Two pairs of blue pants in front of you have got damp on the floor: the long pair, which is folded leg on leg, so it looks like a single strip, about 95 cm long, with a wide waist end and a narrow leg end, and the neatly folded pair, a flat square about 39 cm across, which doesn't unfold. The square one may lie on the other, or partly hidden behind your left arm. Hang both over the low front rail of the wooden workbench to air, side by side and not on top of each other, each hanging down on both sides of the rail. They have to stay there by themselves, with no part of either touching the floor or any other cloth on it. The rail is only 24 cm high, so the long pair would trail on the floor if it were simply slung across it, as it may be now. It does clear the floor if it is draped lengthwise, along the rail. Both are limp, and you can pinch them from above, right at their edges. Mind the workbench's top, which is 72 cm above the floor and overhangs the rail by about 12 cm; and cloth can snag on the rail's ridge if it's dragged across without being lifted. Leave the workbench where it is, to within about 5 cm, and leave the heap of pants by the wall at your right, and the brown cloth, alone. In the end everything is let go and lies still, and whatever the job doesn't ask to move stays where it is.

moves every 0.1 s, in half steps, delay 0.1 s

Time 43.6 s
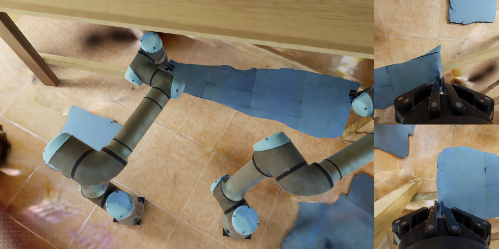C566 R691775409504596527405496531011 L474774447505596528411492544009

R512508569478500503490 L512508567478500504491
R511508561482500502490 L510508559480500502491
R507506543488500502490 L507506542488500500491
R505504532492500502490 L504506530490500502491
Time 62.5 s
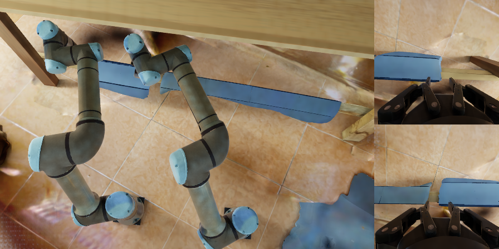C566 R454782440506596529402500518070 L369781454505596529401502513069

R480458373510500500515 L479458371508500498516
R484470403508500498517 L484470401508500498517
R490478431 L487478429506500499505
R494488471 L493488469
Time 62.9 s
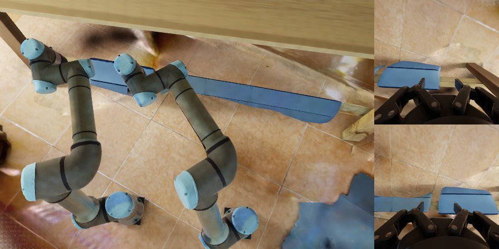C566 R451776421506594533402500517088 L366776435506594533401502513087

R499496486 L499494486
hold
hold
hold
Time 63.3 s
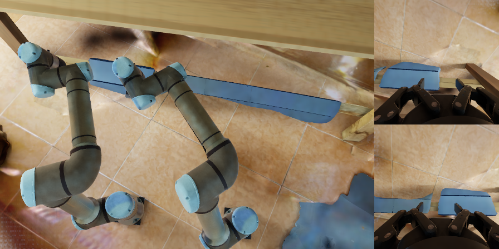C566 R451775419506594533401500517088 L365775434506594534401502513088

hold
hold
hold
hold
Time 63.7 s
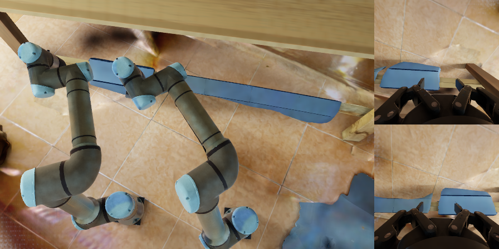C566 R451775419506594533402500517088 L365775433506594534401502513088

hold
hold
hold
hold
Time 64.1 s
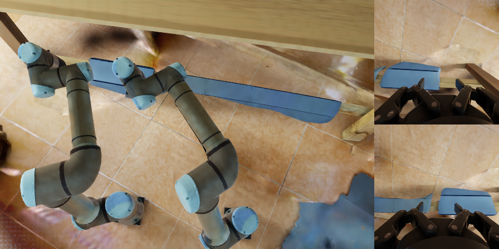C566 R451775419506594533402500518088 L365775433506594534401502513088

hold
hold
hold
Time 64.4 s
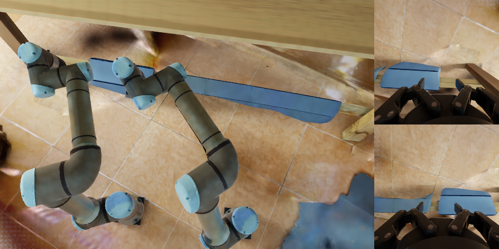C566 R451775419506594533402500518088 L365775433506594534401502513088

hold
hold
hold
hold
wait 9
done
